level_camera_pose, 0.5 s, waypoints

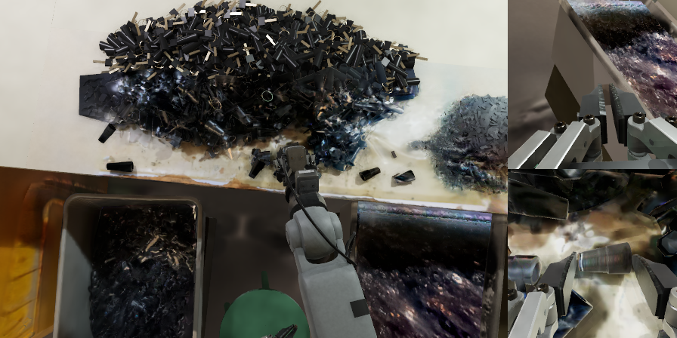R 101 934 182, -3 76 65, 99 -7 12, 51. L 107 1004 -260, 70 54 48, 71 -45 -54, 6. Camera 947, 1 99 14, 100 -1 0
R525734296497576565599493512051 L527751185570554548571455446006

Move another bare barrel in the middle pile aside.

R524726292498576565600496508052 L543757174578547540561453437000
